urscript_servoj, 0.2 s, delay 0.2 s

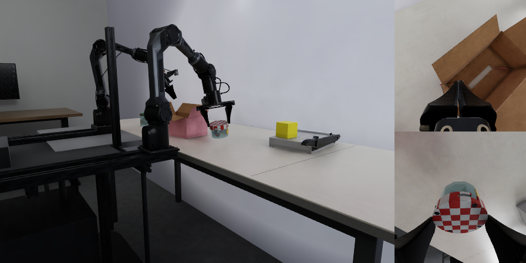R joints 12 93 -53 -16 56 -41, 280 -309 99, 2 -25 -97, 86 -49 14, 81. L joints -30 84 -60 -3 39 6, 315 98 191, 43 -30 -85, -57 -82 0, 0. Camera -471 -1174 271, 58 79 -18, 80 -60 -1
servoj([0.2148, 1.6203, -0.9309, -0.2788, 0.9854, -0.7107]) # right
rq_move(49) # right
servoj([-0.5189, 1.4714, -1.0534, -0.0555, 0.6763, 0.0961]) # left
rq_move(255) # left

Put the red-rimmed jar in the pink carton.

servoj([0.2584, 1.4851, -0.9798, -0.1945, 1.0112, -0.4086]) # right
rq_move(153) # right
servoj([-0.4742, 1.3772, -0.9891, -0.0643, 0.6718, 0.1054]) # left
